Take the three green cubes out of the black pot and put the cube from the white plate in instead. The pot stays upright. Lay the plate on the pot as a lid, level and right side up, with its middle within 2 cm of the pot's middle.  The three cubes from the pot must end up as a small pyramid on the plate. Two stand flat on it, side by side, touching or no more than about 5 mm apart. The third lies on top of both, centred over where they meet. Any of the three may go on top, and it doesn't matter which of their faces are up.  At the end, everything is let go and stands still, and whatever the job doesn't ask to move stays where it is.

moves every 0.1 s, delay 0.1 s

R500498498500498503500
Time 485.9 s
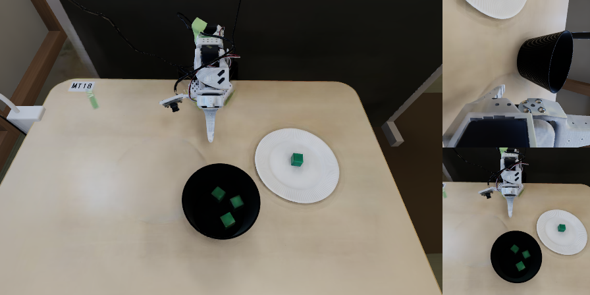C558 R500599314503565424497576565113

R501496496501495506500
R501494492502492509488
R501492490504491511488
R501493490505489513482
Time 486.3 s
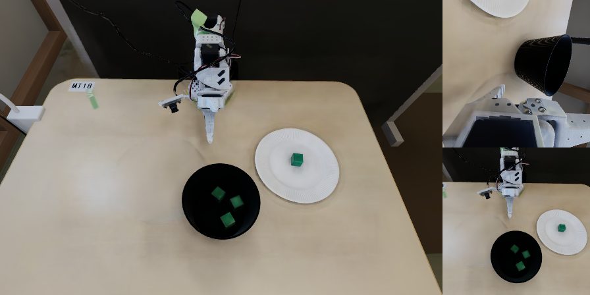C558 R500598312503567426487574566107

R501493489505488513488
R501493489506488513484
R502493489506487513489
R502493489506487513484
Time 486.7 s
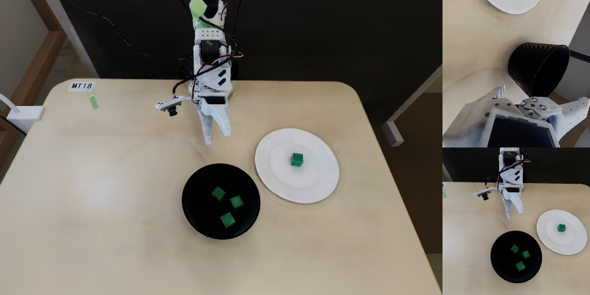C558 R500594308503571430463566566087

R502493489505487512489
R503493489505486512484
R504494489505485512489
R505494489506484512485
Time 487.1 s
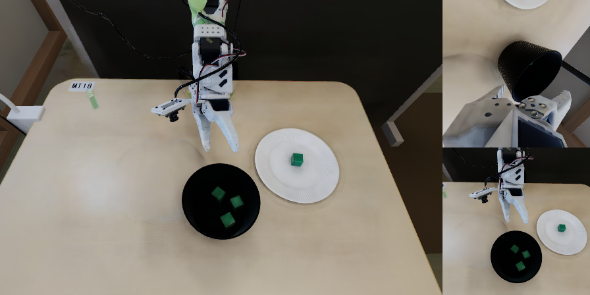C558 R501590302502574433441555559069

R505494489506484512490
R504495489505485511486
R504496489505485511491
R504497490505484511488
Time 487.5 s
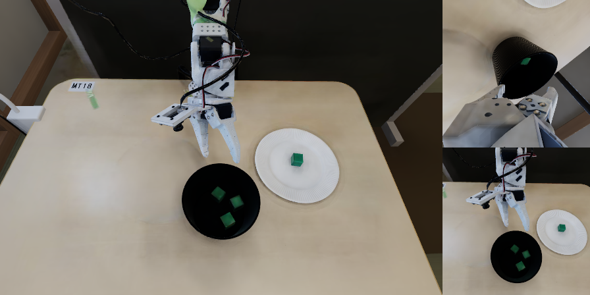C558 R501587298502578438423541549053

R504497490505484511492
R505499489505484510485
R505500489505484510488
R505502490505484510492
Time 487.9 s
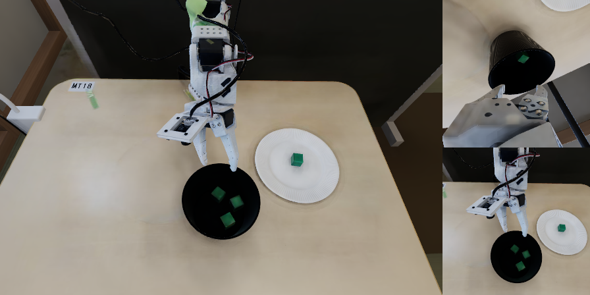C558 R502585293502582442409526533038

R506503489505483510500
R506505489506483510500
R505507489505483509500
R505508490505484509500
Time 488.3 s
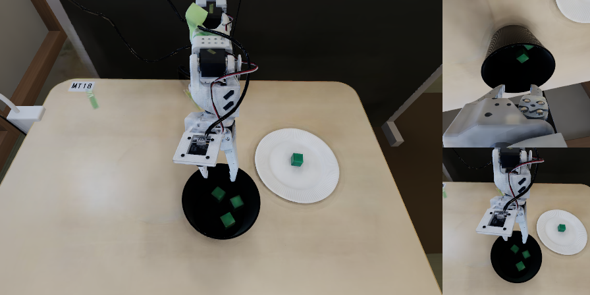C558 R503586288502585447402511514033

R506508492505485508500
R505507494504489505500
R505506496503490505500
R505506496503489505500
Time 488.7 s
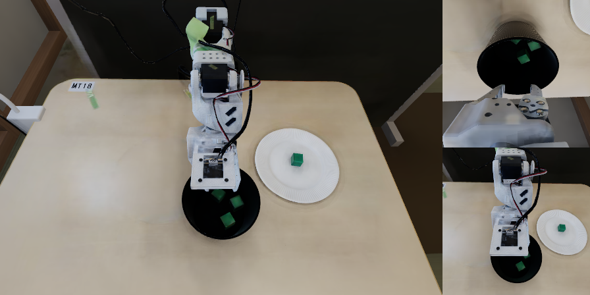C558 R504588285502587451400502498033

R505506495503490505500
R504506496503491504500
R504505497503492504500
R504504498503493503500
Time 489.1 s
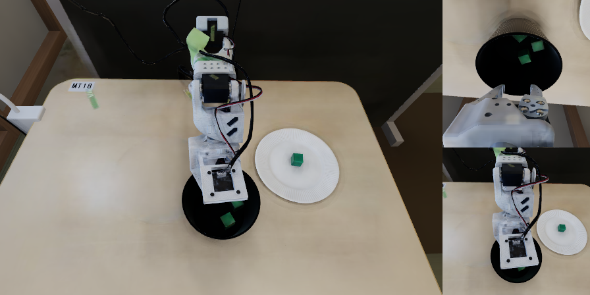C558 R504589283503588453401496487033

R504504498502494502500
R503504500502496502500
R503503501502497501500
R504502501502497501500
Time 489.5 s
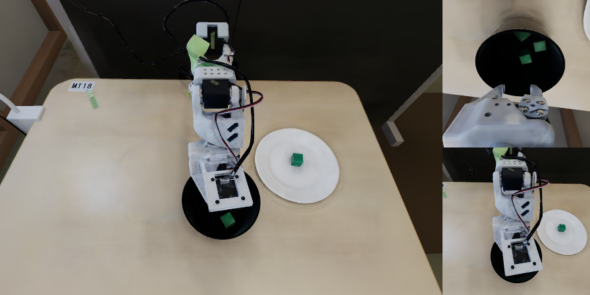C558 R504590282502589454402494483033

R504502501
R503502502
R503502502
R502501501
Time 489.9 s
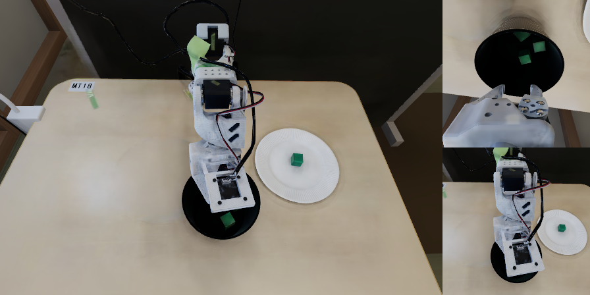C558 R505590282503589454402494482033

hold
hold
hold
hold
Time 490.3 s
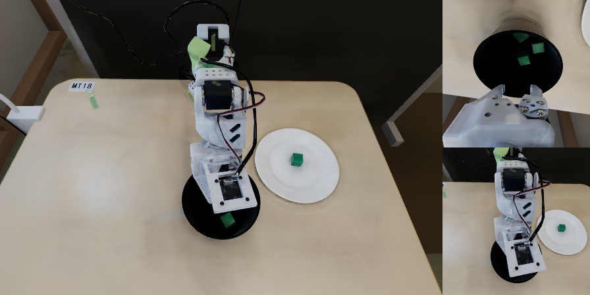C558 R505590282503589455402494481033

R502512499502500500500
R504524497505499500500
R505533496507498501500
R506537496507498501500
R505530496505498501500
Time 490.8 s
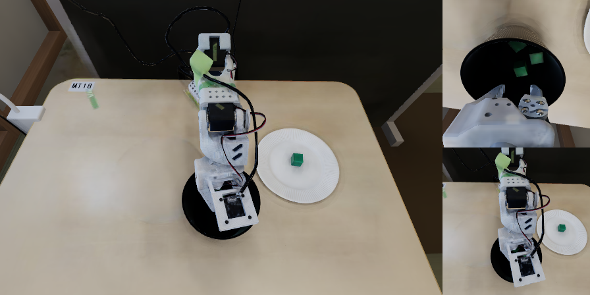C558 R507600281503593463402495478033

R503523497504499501500
R501519497
R500518499501500500500
R500510499
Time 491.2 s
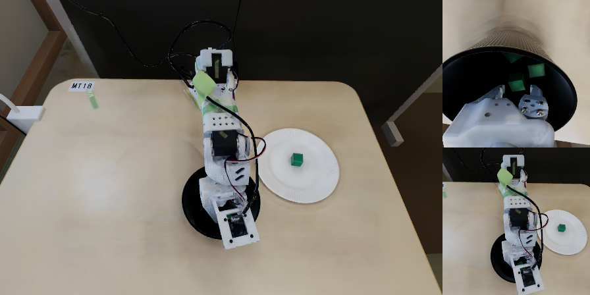C558 R508608280503594466403495477033

R500507501
R500503500500500500466
R500502500500500500466
R499501500500500500478
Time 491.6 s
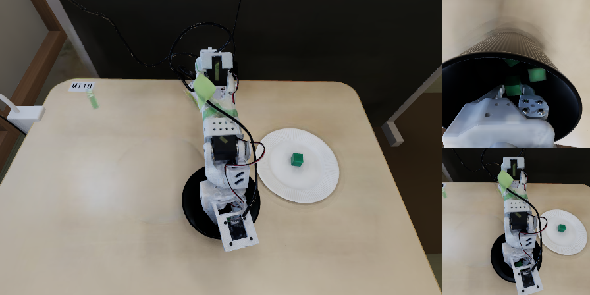C558 R508610280503594467403495477021

R499501500500500500481
R499502501500500500481
R500502500500500500481
R500487500499500500490
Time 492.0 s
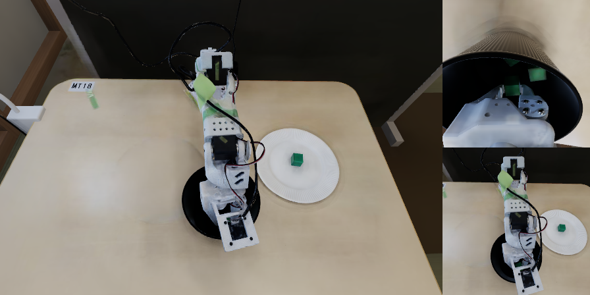C558 R508610279503594466403495476019

R500472500497500500490
R500457498490500499490
R500446495483500498490
R488451502487507497490
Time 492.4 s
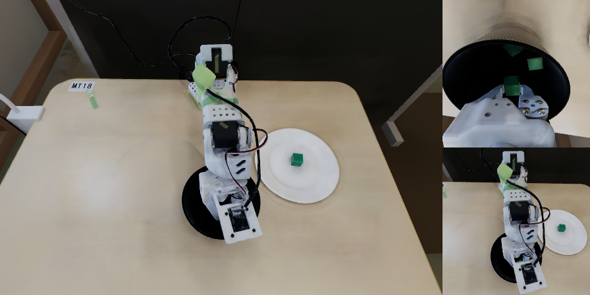C558 R508601279504592460403494477019

R476464510494515497490
R469477514499519496490
R466485516502521496490
R468493519503521496490
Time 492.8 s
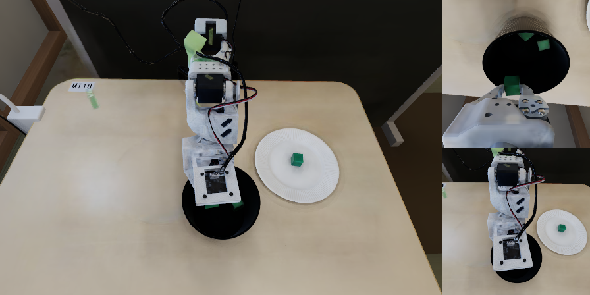C558 R500588283500589454400496492019

R469494519502521496490
R471500519502521496490
R473505518500521496490
R476513520501520497490
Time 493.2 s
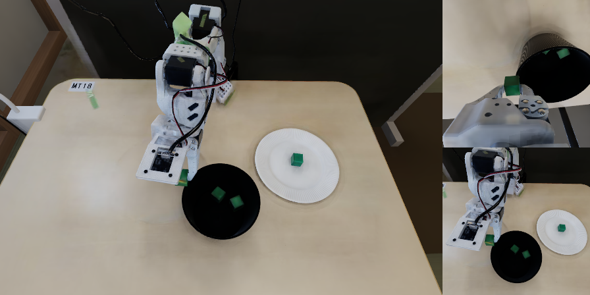C558 R489589291493592462402501520019

R478517520501519497490
R484513514501513498490
R486514513500513498490
R485519515500515498490
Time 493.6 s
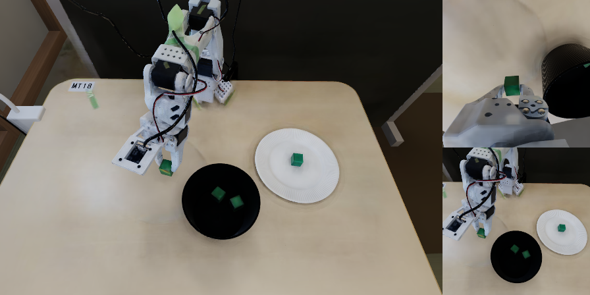C558 R482597298490594468408504540019

R486518516501514498490
R490515512500511498490
R492514510500510499490
R493513509500509499490
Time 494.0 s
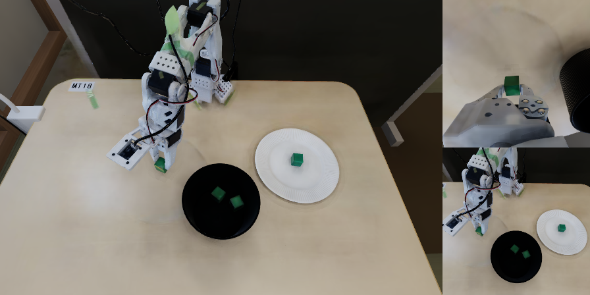C558 R477605304488595472415505553019

R494509506500507499490
R495507505500506499490
R496507503499504500490
R497506501499503500490
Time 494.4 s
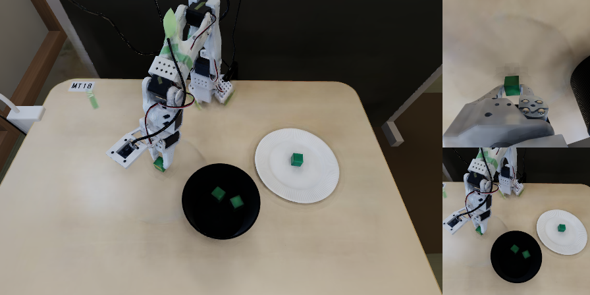C558 R476608306487595473419506559019

R498506500
R498507501
R498507501
R498505501
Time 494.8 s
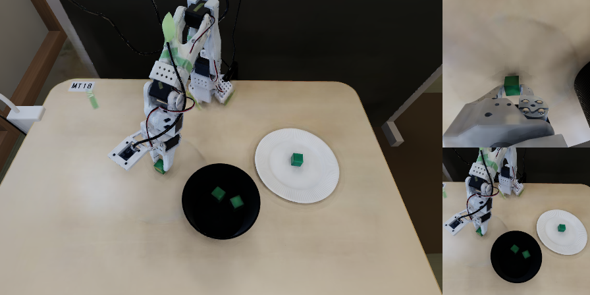C558 R476611306487595472419506559019

R498502501
R498500500
R497500500
R498500500
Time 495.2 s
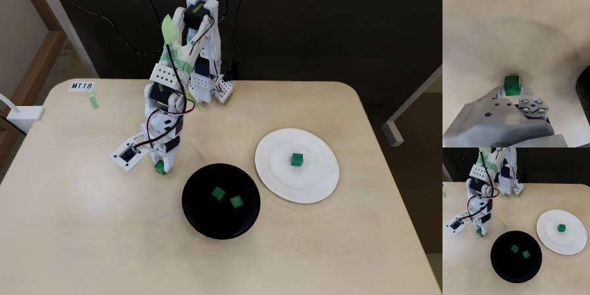C558 R476612306487595472419506559019

R498500500
hold
hold
hold
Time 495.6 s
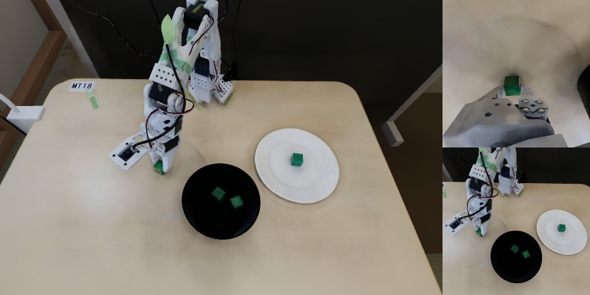C558 R475612306486595472420506560019

hold
R500501500500500500514
R500502501500500500511
R500500502500501500509
R500497502
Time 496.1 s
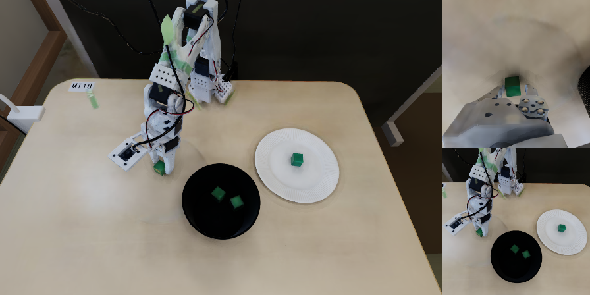C558 R475613307486595472421506561027

R499484500
R499473499498500501500
R504467494498492503500
R508466488498484504500
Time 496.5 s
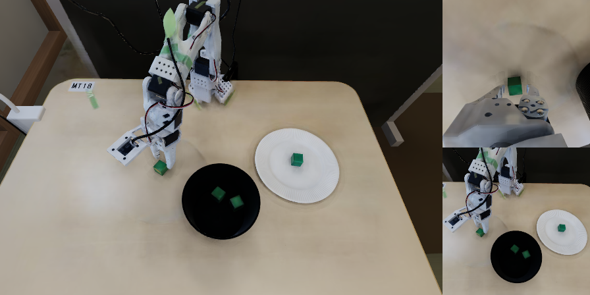C558 R476608308487596475421506562028

R510473488500480504507
R511478488500481504507
R512481488500481504512
R513482489500481504509
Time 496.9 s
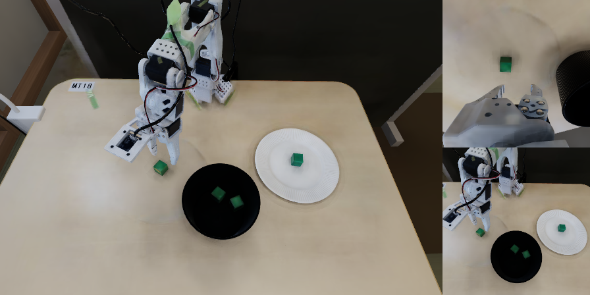C558 R478597304488595471410502543035

R513486489501481503506
R512488489501482503500
R513491490501482503500
R514492491500481504500
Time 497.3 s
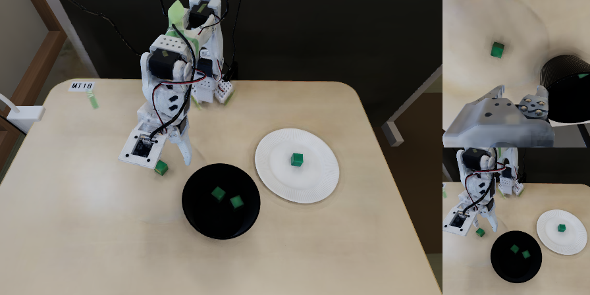C558 R483592300491595470402497520042

R514494491500481504500
R514495491500481504500
R515497492501481503500
R515497492501482503500
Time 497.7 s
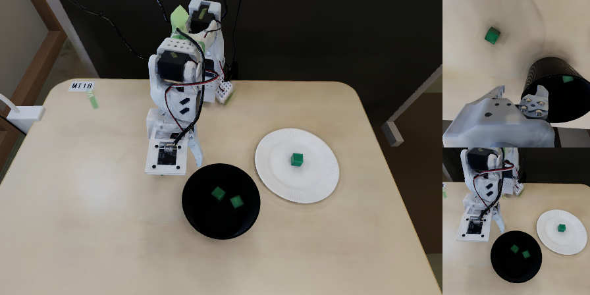C558 R487590296494595469400492496042

R516498492500482503500
R516499493500481504500
R516500493500481504500
R516500493500481504500
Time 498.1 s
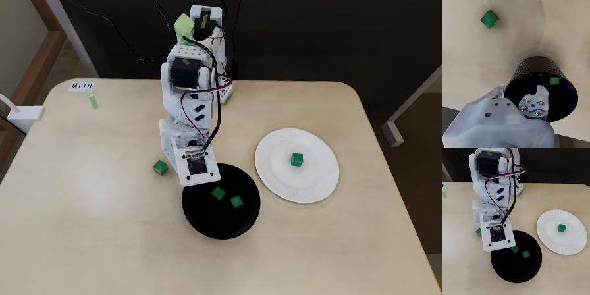C558 R493590293497595468405487472042

R517501494500481504500
R515500495500483503500
R511499497500489502500
R509499497499490502500
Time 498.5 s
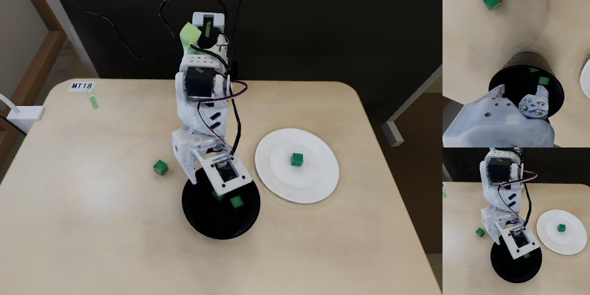C558 R498591291499595468413483453042

R509499498499490502500
R510499498500490502500
R508498498500492501500
R507499498500492501500
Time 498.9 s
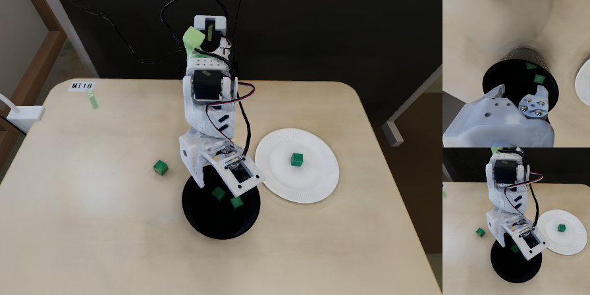C558 R501591290501595468419482444042

R508499498499492502500
R508499499499493501500
R507499499500494501500
R504499499500495501500
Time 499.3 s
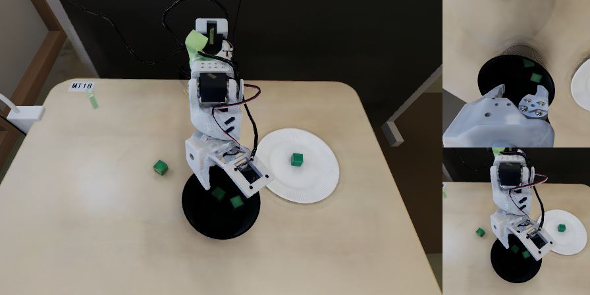C558 R503591289501595468423481439042

R503498500500496501500
R503498500
R503498501
R503499501
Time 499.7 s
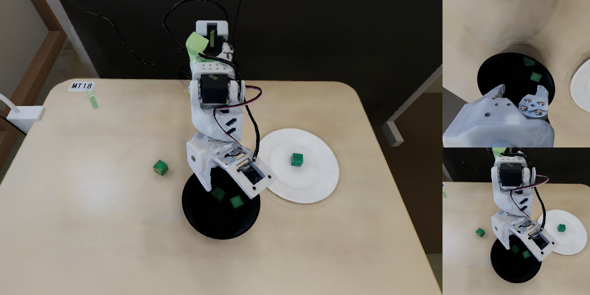C558 R503591289502595468425480437042

R502499500
hold
hold
hold
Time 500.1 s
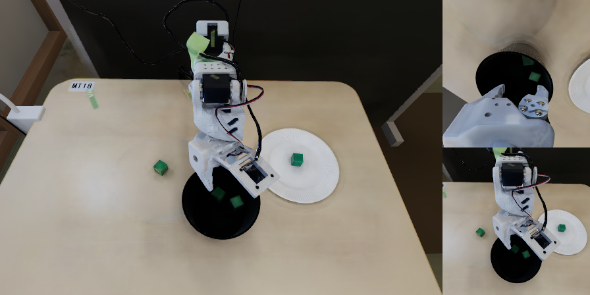C558 R503591289502595468426480436042

hold
R497510499503502500500
R494520498506503500500
R494529500511503501500
R495534502515502501500
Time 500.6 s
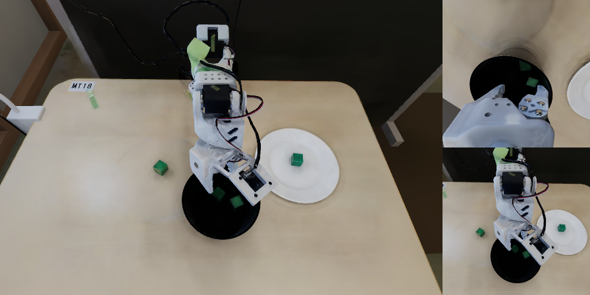C558 R503596290501597476426485435042

R495529501512502501500
R496524502509503500500
R496518500505502500500
R497516499503502500500
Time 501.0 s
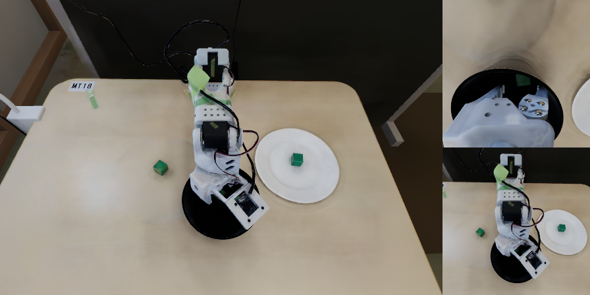C558 R503607290501599488425493434042

R497510499
R497504500
R498502500500502500460
R498501499499502500460
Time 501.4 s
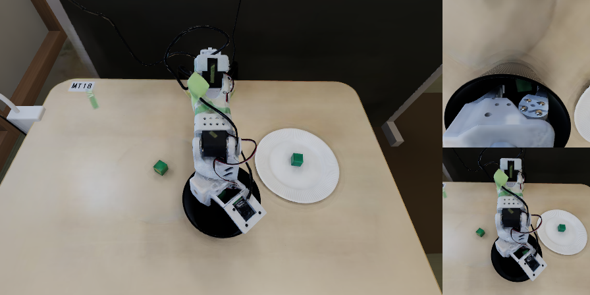C558 R503609290500600491425495434037

R497501499499502500468
R497501500500502500482
R498501500500501500482
R499501500500501500482
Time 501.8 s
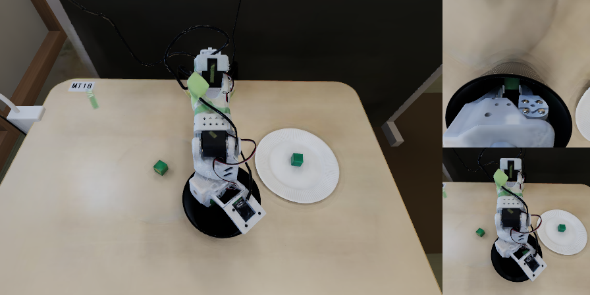C558 R502609290500600490425494434018

R499489501498501500490
R499478502496500500490
R500464500489500500490
R500454497482500499490
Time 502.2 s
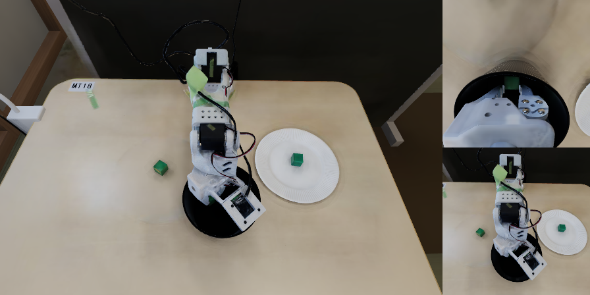C558 R502605290501599486425491435018

R496456498483506499490
R491463499487512498490
R486479501493516497490
R484491504498518496490
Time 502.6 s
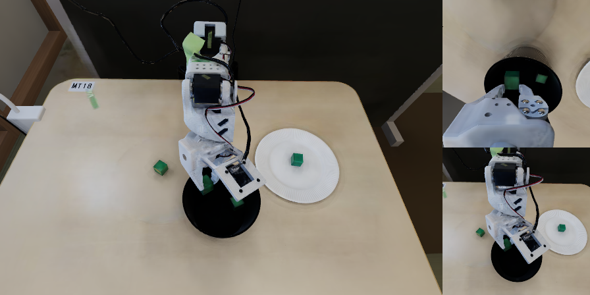C558 R499590289500595468418482445018

R483494503499519496490
R484494503499519496490
R484496503499519496490
R483496502498519496490
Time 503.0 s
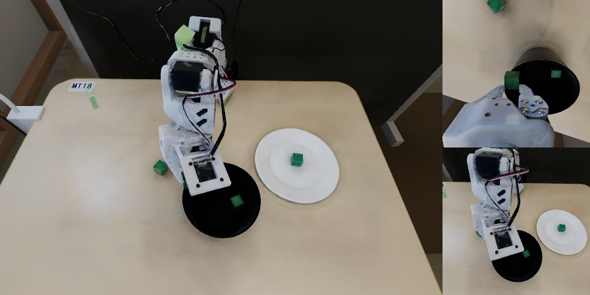C558 R492588290496594466406485470018

R483502503501519496490
R483506503502519496490
R484510504503519495490
R484512506504519495490
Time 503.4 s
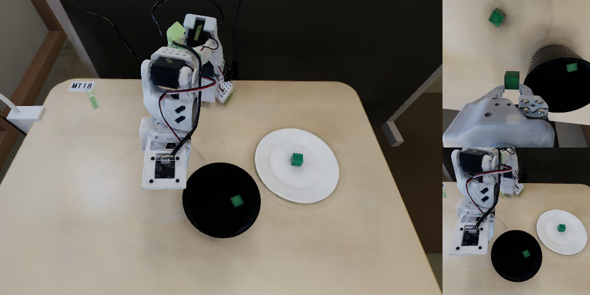C558 R485589291493595468400491497018

R485515506505518495490
R485518505506518495490
R486521506507518495490
R486522506507518495490
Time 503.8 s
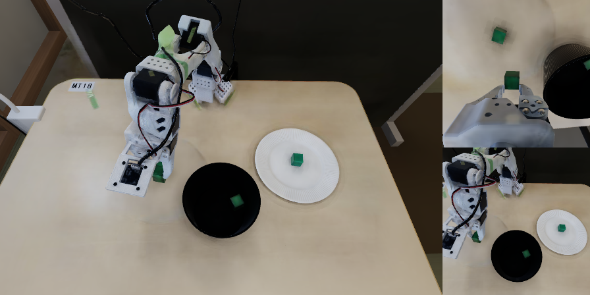C558 R479594293492597477403497522018

R486520505506517496490
R486520505506517496490
R488518504505514497490
R492516503504510497490
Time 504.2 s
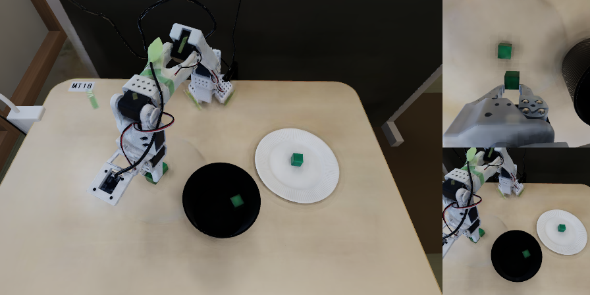C558 R473603297495599489411500545018

R494512501503508498490
R496507500501505499490
R498506500501503499490
R500507500
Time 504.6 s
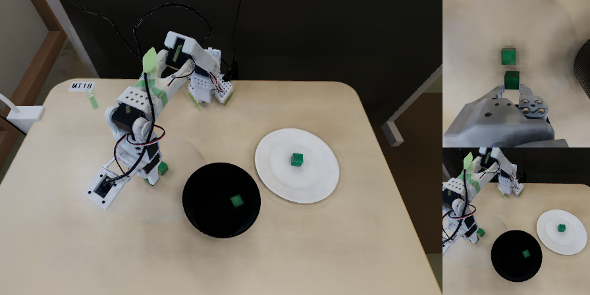C558 R471608297497600494415500553018

R500508500501501499490
R500506500
R501508501502501499490
R501508501
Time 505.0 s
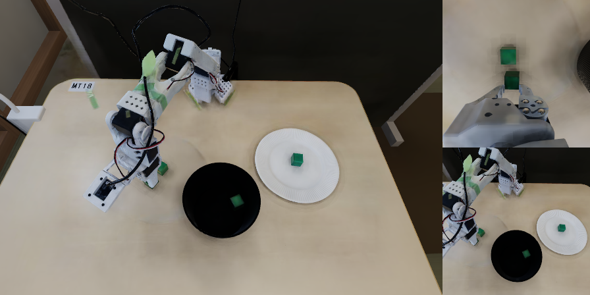C558 R471610297496600494415500553018

R500506501
R500502500
R501502501
hold
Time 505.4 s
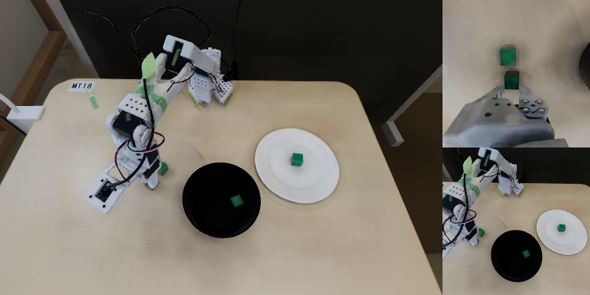C558 R471611297496600494416500554018

R501502501
R501502501
R501502501
hold
R500502501501500500514
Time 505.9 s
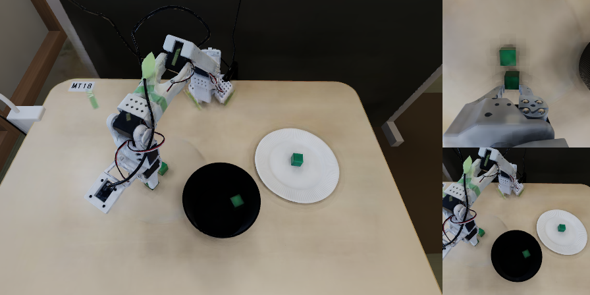C558 R471611297496600494416500554018

R500503501500500500512
R499500501500501500510
R498494501
R498478498496500502500
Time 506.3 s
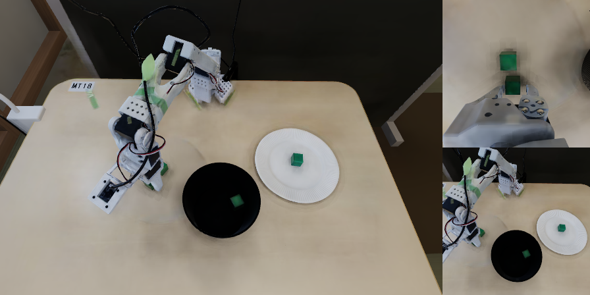C558 R471613298497600496416500554028

R499464495494500503500
R513456489490502503508
R526454483485505504508
R538455480482505502506
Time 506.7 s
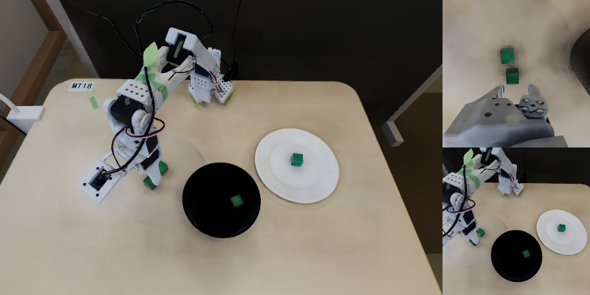C558 R473603297495599490420502559033

R543457479480505499500
R542474483487504497500
R539490489494503495500
R535496491496504495500
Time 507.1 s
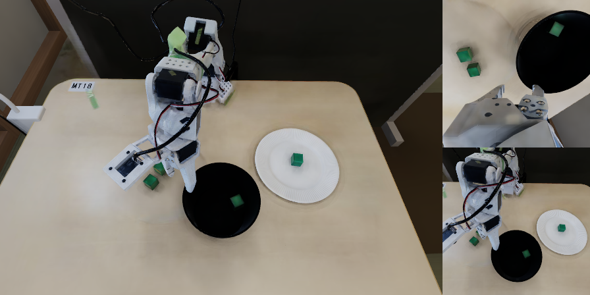C558 R489591289496596473426515565036

R525495493496502496500
R521496496497501497500
R521498497499501497500
R521499498499501497500
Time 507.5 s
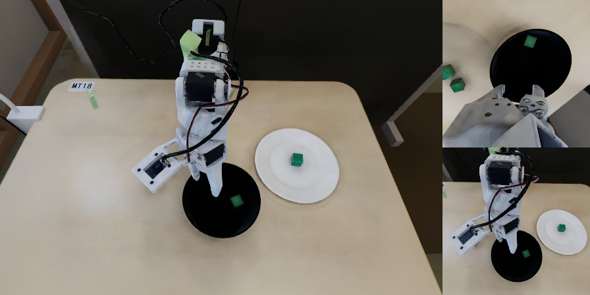C558 R499591288500596471431520569036

R517498498498501497500
R514498499
R509496498
R508496498498500499500
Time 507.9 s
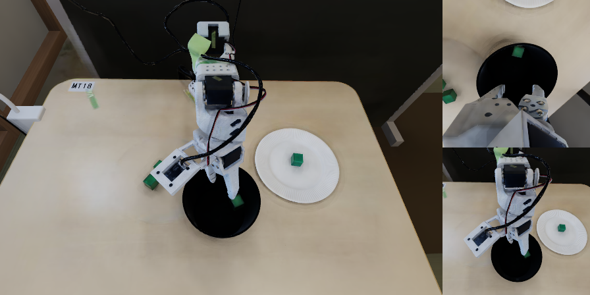C558 R504591287502596471433523570036

R509497499
R510498499499500499500
R510497499
R510497500499500499500
